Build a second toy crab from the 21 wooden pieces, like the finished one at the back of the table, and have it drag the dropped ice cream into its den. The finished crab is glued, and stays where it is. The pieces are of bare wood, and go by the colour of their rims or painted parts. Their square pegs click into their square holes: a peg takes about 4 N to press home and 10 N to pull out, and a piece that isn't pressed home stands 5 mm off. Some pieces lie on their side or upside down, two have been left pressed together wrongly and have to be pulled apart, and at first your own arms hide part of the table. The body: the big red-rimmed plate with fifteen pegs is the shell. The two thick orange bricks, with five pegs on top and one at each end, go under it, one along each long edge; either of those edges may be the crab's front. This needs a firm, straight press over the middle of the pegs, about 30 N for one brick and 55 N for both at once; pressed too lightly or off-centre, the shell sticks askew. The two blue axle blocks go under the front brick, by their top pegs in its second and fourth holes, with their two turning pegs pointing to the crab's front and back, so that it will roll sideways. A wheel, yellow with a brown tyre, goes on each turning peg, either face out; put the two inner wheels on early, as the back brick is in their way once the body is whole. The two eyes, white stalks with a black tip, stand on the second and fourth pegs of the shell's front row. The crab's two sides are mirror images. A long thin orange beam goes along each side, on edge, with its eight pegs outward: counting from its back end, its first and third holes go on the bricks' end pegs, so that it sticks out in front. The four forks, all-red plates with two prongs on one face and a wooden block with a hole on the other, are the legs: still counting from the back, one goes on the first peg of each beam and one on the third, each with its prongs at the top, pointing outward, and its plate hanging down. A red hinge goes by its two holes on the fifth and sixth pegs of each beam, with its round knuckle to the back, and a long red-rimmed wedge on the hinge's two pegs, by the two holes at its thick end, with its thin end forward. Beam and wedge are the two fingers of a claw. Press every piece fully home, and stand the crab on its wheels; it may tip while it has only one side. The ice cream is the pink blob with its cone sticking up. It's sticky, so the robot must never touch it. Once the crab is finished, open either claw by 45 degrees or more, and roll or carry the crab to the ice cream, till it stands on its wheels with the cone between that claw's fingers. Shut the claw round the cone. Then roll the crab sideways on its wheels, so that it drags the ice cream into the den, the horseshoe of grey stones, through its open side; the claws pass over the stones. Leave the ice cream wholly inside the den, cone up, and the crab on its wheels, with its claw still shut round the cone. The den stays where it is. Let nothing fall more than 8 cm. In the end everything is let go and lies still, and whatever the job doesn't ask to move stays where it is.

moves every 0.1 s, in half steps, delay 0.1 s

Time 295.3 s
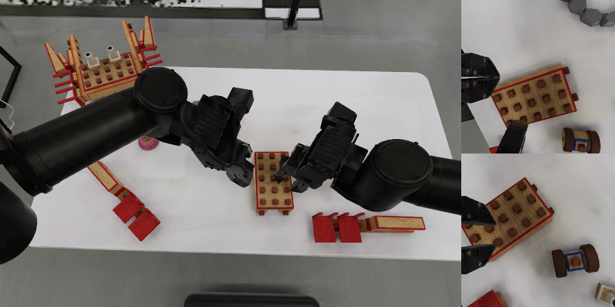C567 R535663301492599506584510447028e614581257 L508660299526596490590473467000e430576264

R493508509499480496520 L466494447
R491506511499478496515 L457496440e437486460
R493504507499484496505 L473496456e457484472
R493506509499480496520 L469496458
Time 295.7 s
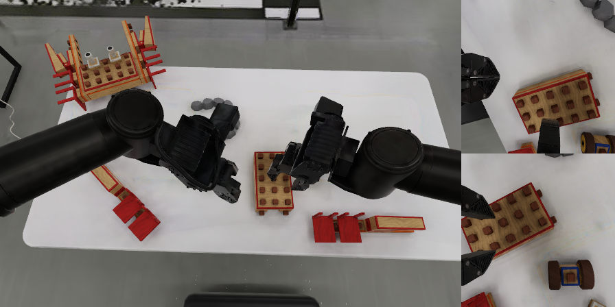C567 R533664302494600504591508459047e611580260 L500660289526596490590472467000e419575258

R489508511499474496519 L466494453
R490506513500476496515 L464498451
R490508515499472496524 L484500470
R488510517499466494521 L495500489
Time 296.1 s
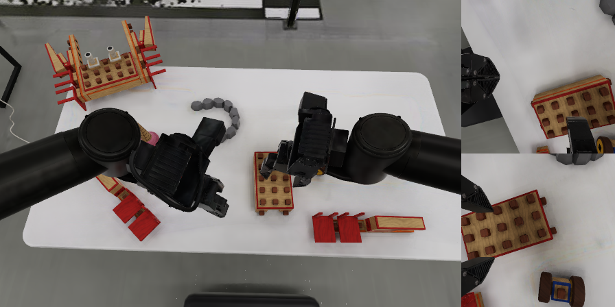C567 R531665304496600502597505475068e606578263 L494659281526596490590472467000e412573252

R488518519499468494520
R490524515499472494511
R495524511499478496506
R495520507500488498515
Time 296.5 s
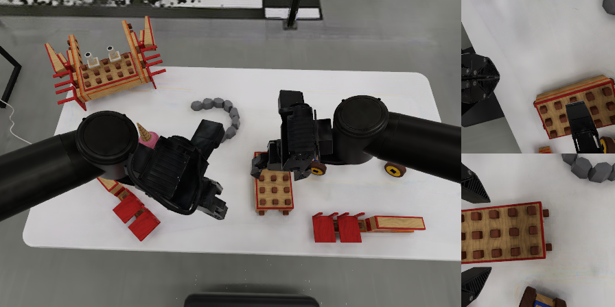C567 R529669306499600500600501497089e598577266 L494659280526596490590472467000e411573251

R500518504500496498513
R500518500500500500510
R500518500
R500518500
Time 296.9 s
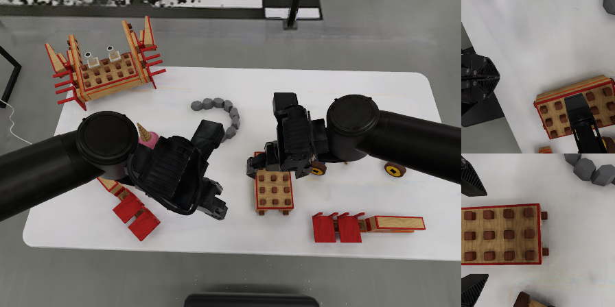C567 R529672307500600500600500500103e595578267 L494659280526596490590472467000e411573251

R500516498
R498510498
R498504500
hold
